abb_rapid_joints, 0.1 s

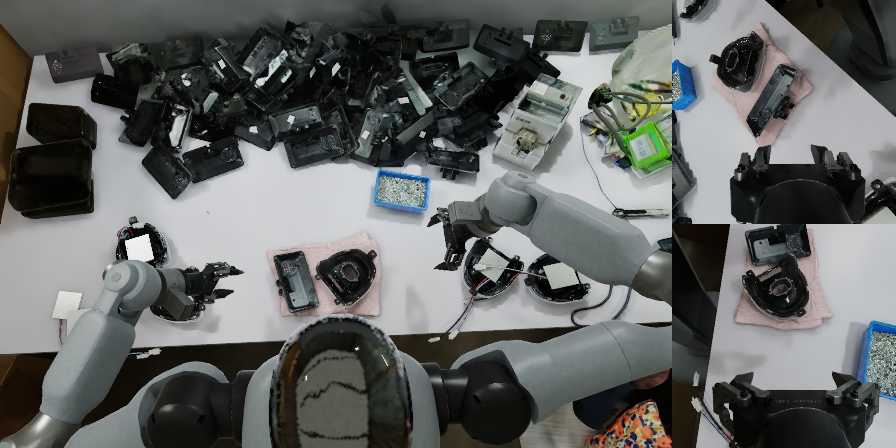R joints -119 -22 61 117 40 -20 -49, 335 -231 150, -1 37 -93, 100 4 0, 102. L joints 113 -30 -59 -129 16 -21 63, 282 235 113, 21 -51 -83, -70 52 -49, 54. Camera 0 0 1283, 34 -1 -94, -4 -100 -1
T_ROB_R: MoveAbsJ [-119.1,-22.3,61.4,116.7,39.7,-20.3,-49.2], vmax, fine, tool0;
T_ROB_R: g_MoveTo 101.8;
T_ROB_L: MoveAbsJ [113.4,-30.5,-58.8,-129.0,15.5,-20.9,63.3], vmax, fine, tool0;
T_ROB_L: g_MoveTo 54.1;

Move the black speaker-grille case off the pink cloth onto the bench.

T_ROB_L: MoveAbsJ [108.0,-23.1,-50.8,-131.0,18.8,-19.6,61.5], vmax, fine, tool0;
T_ROB_L: g_MoveTo 46.7;
